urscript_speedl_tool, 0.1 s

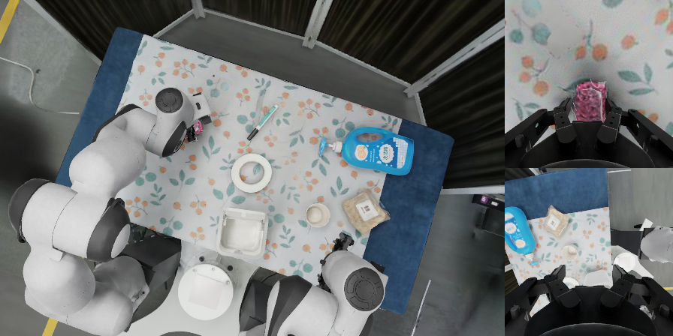R 192 1052 -124, 1 100 3, -43 3 -90, 85. L -205 1355 272, 0 100 0, 35 0 -94, 59. Camera 1372, 0 100 10, 100 0 0

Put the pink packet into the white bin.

speedl(in_tool([0.000, 0.000, 0.000, 0.00, 0.00, 0.00]), a=5) # right
rq_move(12) # right
speedl(in_tool([-0.001, 0.003, -0.100, 0.01, 0.02, 0.01]), a=5) # left
rq_move(198) # left
